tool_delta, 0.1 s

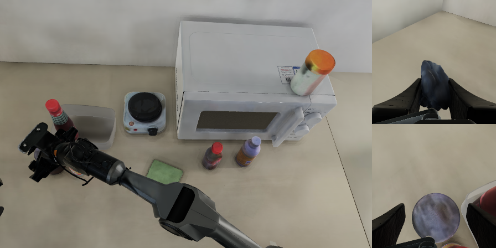R -318 771 317, -65 69 32, 44 0 90, 79. L -479 742 210, -54 50 67, 78 0 62, 28. Camera 881, 9 87 48, 100 -10 0

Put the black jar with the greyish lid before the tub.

R502499488500498500501 L500500500500500500472
